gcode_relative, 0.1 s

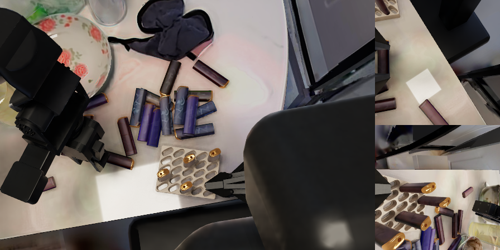R 140 45 30, 8 82 -56, 100 -9 1, 0. L 213 258 93, -24 -6 -97, 48 86 -17, 33. Camera 69 109 874, 22 -3 -97, -15 -99 0

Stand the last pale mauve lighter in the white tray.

T2 G91 G1 X-2.9 Y10.0 Z-2.1 A-0.8 B-2.2 C-3.0 S34.3
